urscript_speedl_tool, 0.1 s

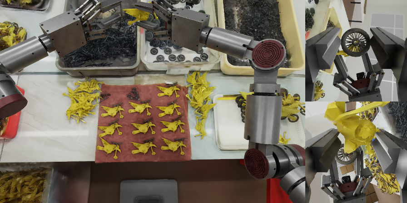R -33 443 407, -79 27 55, 6 93 -36, 39. L -102 425 407, 73 19 66, 11 -98 16, 37. Camera 820, 0 95 31, 100 0 0

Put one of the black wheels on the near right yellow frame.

speedl(in_tool([0.001, 0.006, -0.008, 0.00, 0.00, 0.00]), a=5) # right
rq_move(167) # right
speedl(in_tool([-0.004, 0.004, -0.007, 0.00, 0.00, 0.00]), a=5) # left
rq_move(158) # left
